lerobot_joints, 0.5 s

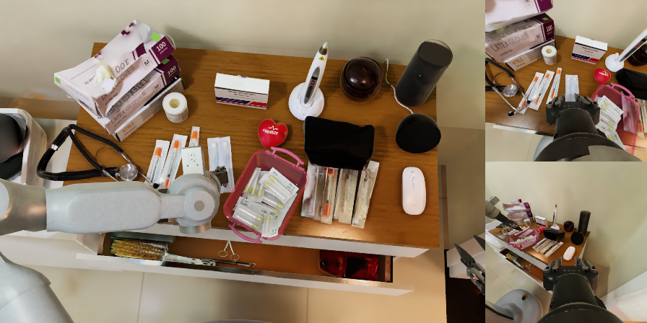R joints -144 47 110 122 54 -30 -50, 299 -446 177, 73 34 -59, 42 -91 -1, 41. L joints 147 50 -95 -118 -153 -7 -63, 476 75 50, 48 -6 -88, 9 -99 12, 31. Camera 86 -5 1305, 31 1 -95, 3 -100 0
{"right_j1.pos": -143.6, "right_j2.pos": 47.5, "right_j3.pos": 110.3, "right_j4.pos": 122.1, "right_j5.pos": 53.7, "right_j6.pos": -30.2, "right_j7.pos": -50.0, "right_grip.pos": 40, "left_j1.pos": 147.2, "left_j2.pos": 50.1, "left_j3.pos": -94.6, "left_j4.pos": -117.9, "left_j5.pos": -152.8, "left_j6.pos": -7.3, "left_j7.pos": -63.4, "left_grip.pos": 31}

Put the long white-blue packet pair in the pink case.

{"right_j1.pos": -143.6, "right_j2.pos": 47.5, "right_j3.pos": 110.3, "right_j4.pos": 122.1, "right_j5.pos": 53.7, "right_j6.pos": -30.2, "right_j7.pos": -50.0, "right_grip.pos": 41, "left_j1.pos": 149.8, "left_j2.pos": 51.4, "left_j3.pos": -93.4, "left_j4.pos": -114.3, "left_j5.pos": -150.4, "left_j6.pos": -7.6, "left_j7.pos": -61.2, "left_grip.pos": 31}
